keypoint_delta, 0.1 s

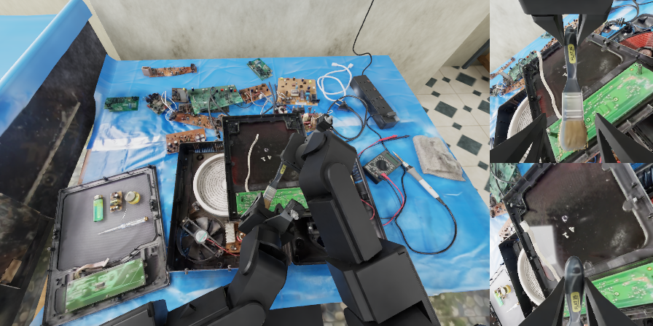R 113 477 283, -26 87 43, 84 42 -35, 20. L 59 495 177, 15 43 89, 83 43 -35, 51. Base. Camera 673, 0 87 50, 100 0 0

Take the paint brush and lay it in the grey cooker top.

R500500500516508493484492507 L501501501504502499496499502 B500500500
